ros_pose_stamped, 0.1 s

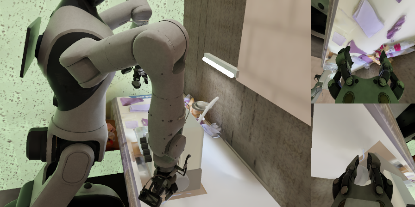R 213 -370 46, 0 9 -100, -63 77 7, 24. L 316 420 177, 7 -9 -99, 79 61 0, 82. Camera 2 -1020 713, 25 88 -41, 96 -27 0
right_pose: {position: {x: 0.2133, y: -0.3704, z: 0.0459}, orientation: {x: -0.335, y: 0.941, z: 0.041, w: 0.015}}
right_gripper: {position: 0.0236}
left_pose: {position: {x: 0.3159, y: 0.4195, z: 0.1768}, orientation: {x: 0.441, y: 0.896, z: -0.024, w: 0.050}}
left_gripper: {position: 0.0815}

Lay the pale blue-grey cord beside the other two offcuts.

right_pose: {position: {x: 0.2162, y: -0.3637, z: 0.0255}, orientation: {x: -0.333, y: 0.942, z: 0.042, w: 0.017}}
right_gripper: {position: 0.0184}
left_pose: {position: {x: 0.3158, y: 0.4196, z: 0.1767}, orientation: {x: 0.441, y: 0.896, z: -0.024, w: 0.050}}
left_gripper: {position: 0.0819}
